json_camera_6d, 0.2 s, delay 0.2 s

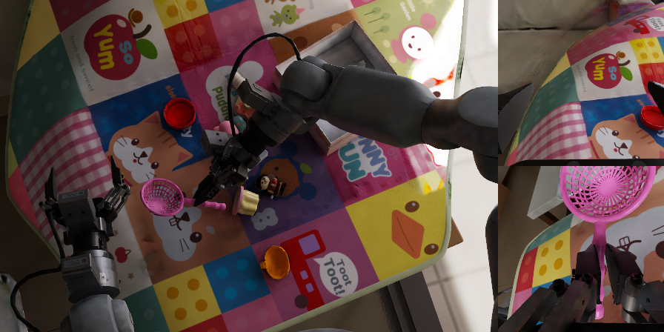R -96 64 1228, -67 69 28, -26 -58 77, 11. L -277 -6 1106, -20 -84 51, 98 -20 5, 98. Camera 1280, 0 -29 -96
{"right": {"position": [-0.096, 0.064, 1.228], "rotation": [-0.695, -0.445, -0.565, -0.261, -0.577, 0.774], "gripper": 0.011}, "left": {"position": [-0.277, -0.006, 1.106], "rotation": [-0.060, -0.507, -0.860, 0.979, -0.200, 0.049], "gripper": 0.098}}

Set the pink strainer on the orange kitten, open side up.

{"right": {"position": [-0.136, 0.031, 1.247], "rotation": [-0.594, -0.683, -0.425, -0.046, -0.499, 0.865], "gripper": 0.000}, "left": {"position": [-0.277, -0.006, 1.106], "rotation": [-0.060, -0.507, -0.860, 0.979, -0.200, 0.049], "gripper": 0.098}}
